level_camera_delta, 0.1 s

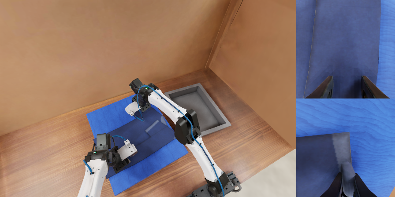R -57 801 542, -24 93 28, -64 -36 67, 12. L -105 797 228, 42 87 26, 55 -1 -84, 32. Camera 905, 0 80 60, 100 0 0

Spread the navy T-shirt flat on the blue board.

R503485496501501499488 L501501500500501500501
